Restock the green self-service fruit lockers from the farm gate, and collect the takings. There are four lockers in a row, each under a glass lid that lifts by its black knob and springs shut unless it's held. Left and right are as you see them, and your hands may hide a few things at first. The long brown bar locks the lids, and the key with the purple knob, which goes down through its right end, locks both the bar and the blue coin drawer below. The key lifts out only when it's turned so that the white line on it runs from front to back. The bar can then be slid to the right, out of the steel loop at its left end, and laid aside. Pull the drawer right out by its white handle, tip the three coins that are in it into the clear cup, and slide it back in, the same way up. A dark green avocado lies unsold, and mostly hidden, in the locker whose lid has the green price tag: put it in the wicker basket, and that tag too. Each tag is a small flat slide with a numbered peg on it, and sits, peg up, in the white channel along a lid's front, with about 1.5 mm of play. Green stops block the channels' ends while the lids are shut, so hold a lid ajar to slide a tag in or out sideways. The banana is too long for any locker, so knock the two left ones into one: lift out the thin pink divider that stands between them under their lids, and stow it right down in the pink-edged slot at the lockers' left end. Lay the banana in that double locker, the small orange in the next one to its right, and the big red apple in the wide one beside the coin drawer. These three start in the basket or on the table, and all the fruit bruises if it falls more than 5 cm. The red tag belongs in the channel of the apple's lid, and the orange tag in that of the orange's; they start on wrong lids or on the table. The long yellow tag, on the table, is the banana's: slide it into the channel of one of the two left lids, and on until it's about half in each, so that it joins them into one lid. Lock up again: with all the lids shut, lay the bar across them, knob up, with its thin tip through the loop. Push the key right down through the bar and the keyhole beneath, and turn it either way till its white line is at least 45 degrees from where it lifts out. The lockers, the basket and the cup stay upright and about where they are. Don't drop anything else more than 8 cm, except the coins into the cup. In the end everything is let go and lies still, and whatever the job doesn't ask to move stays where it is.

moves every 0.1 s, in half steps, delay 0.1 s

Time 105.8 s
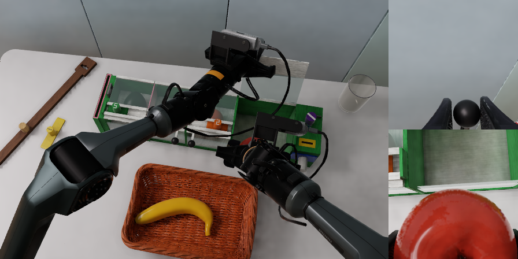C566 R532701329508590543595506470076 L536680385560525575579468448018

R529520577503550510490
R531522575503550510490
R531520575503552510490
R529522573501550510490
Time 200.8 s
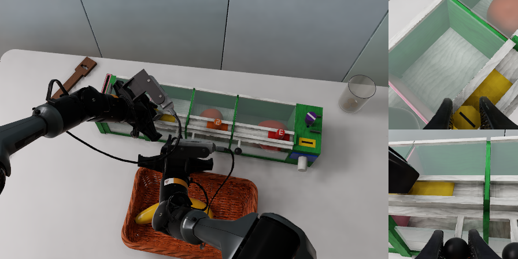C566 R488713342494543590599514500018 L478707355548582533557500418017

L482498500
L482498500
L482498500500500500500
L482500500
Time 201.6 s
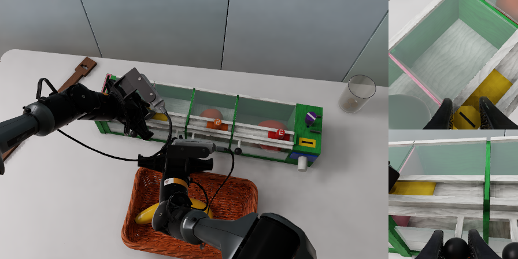C566 R488713342494543590599514500018 L474707356548582532557499418017

L494498499
L496500498
L496500498
L496500498
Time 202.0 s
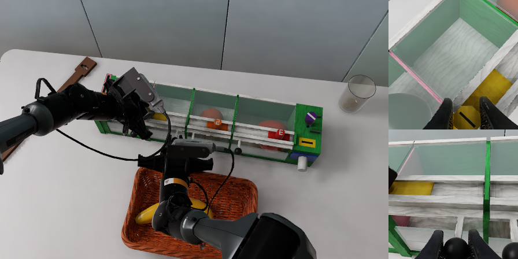C566 R488713342494543590599514500018 L473707356548582532557499418017

L496498498
hold
hold
hold
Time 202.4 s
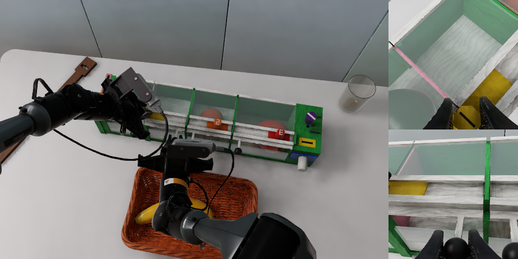C566 R488713342494543590599514500018 L472707356547582533558499418017

L504500498
L504500498
hold
hold
hold
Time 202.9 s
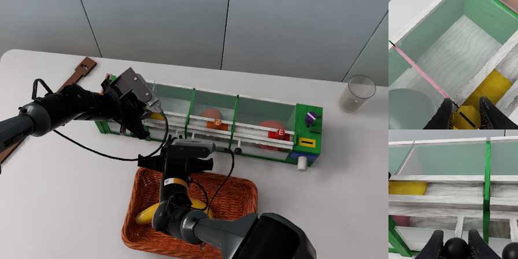C566 R488713342494543590599514500018 L472707356547582533558500418017

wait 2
L502500500500502500514
L502500500500502500514
L502500500498502500509
hold
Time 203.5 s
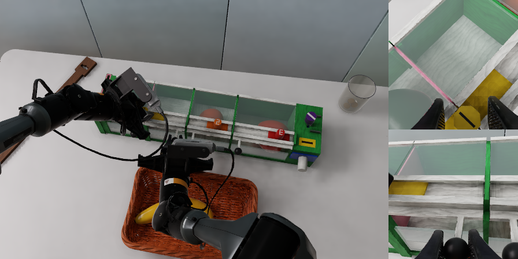C566 R488713342494543590599514500018 L472707356547582533558500418029

hold
hold
L498486496500498500500
L493476491
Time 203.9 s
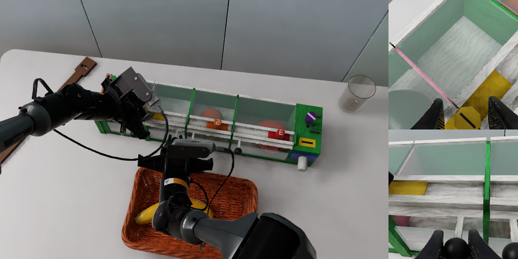C566 R488713342494543590599514499018 L472707356547582533558500418029

L481460472500488500500
L468452451500482500500
L472468453498482500500
R500488500502498500500 L468478449500478500500
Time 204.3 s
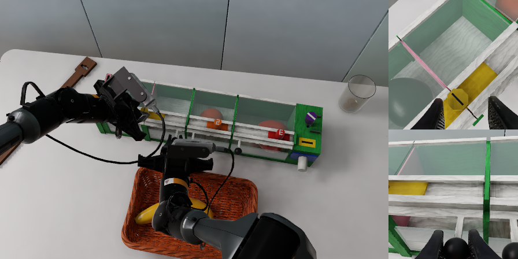C566 R488713342494543590599514499018 L470700351546582535562499422029

R500476502 L461484442500470500500
R502476502 L466488450502474500500
R501448506504494500500 L469488457502476500500
R503420510506492501500 L471488461504476498500
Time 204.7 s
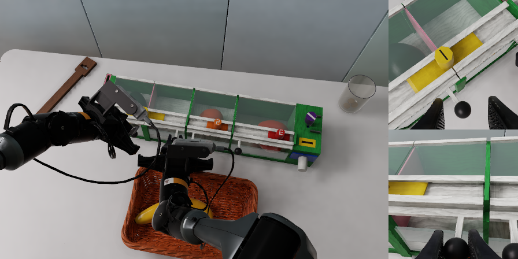C566 R488712342494543590599514500018 L465697342540582540572499430029

R503418512508492501500 L478490470504480498500
R505410522510492501500 L484494480504486498500
R506404532512492501500 L488494487504490498500
R506406534512492499500 L493496491502492498500
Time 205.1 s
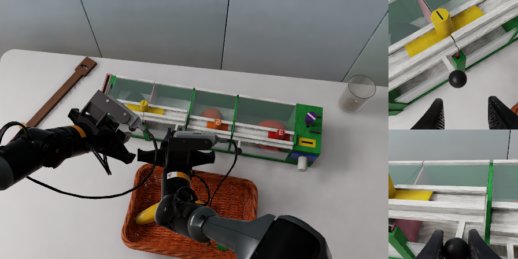C566 R488704343491543590599516503018 L461696337536582544578499438029

R508400547514492498500 L495496495
R511394559516490500500
R511402561516492500500
R512408571516490500500
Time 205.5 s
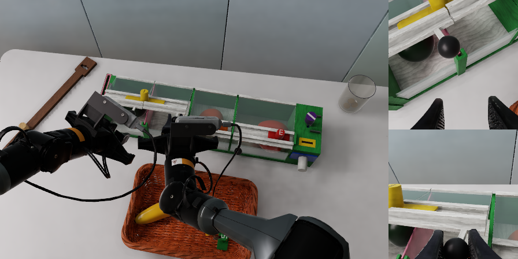C566 R488693348487540591598516507018 L461695337535582546580499440029

R513418579514490500500
R512434571510490499500
R513448573508490499500
R513456575508488499500
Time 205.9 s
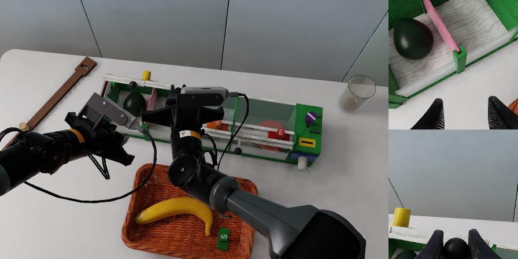C566 R490681361483533593598517512018 L460696336535582546580499440029

R512460571508490497500
R513470575510490497500 L500502504
R514476581509490495500 L503504508500496500500
R513480575510490497500 L503504508
